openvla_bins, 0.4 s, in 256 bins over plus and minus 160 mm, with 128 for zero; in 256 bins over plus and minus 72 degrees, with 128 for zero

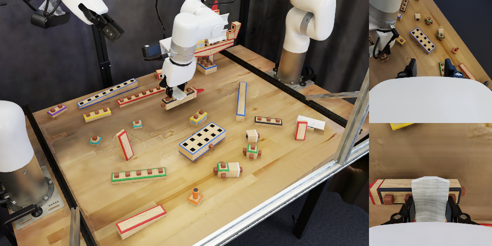R -35 -117 1104, -15 60 79, -81 38 -44, 44. L -181 -234 804, 67 68 30, 0 41 -91, 48. Camera 700, 0 -77 -64

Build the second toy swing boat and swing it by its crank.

128 140 136 128 128 128 0 127 128 128 128 128 128 141
